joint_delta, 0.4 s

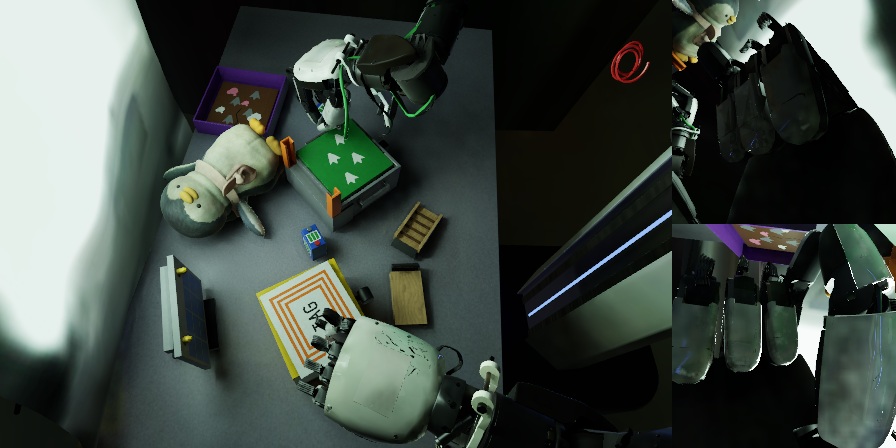R joints -16 -89 71 111 92 -127, 500 -116 90, 52 41 -75, -61 79 1, 0, tips 42 85 64, 44 60 68, 24 75 5, 38 73 -10, 51 70 -25. L joints 73 -32 57 -11 -62 35, 437 282 188, 8 -74 -67, 93 -19 31, 35, tips 34 -99 75, 37 -39 78, 22 -73 12, 37 -72 -1, 51 -71 -14. Camera 461 380 678, 1 -46 -89, -100 -2 0

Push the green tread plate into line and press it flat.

R478473510487505505500t500501500i500499500 L500500500500500500506t500500500i500499500
